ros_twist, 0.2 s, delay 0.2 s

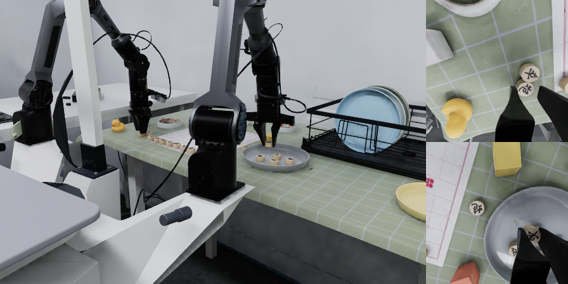R 362 -231 50, 19 3 -98, 20 -98 1, 23. L 314 222 28, 0 0 -100, -42 -91 0, 33. Camera -567 -676 372, 79 54 -30, 57 -82 0

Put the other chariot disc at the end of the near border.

right_twist: {linear: {x: -0.083, y: 0.119, z: 0.004}, angular: {x: 0.00, y: 0.04, z: 0.63}}
right_gripper: {position: 0.016}
left_twist: {linear: {x: 0.000, y: 0.000, z: 0.000}, angular: {x: 0.00, y: 0.00, z: 0.00}}
left_gripper: {position: 0.032}
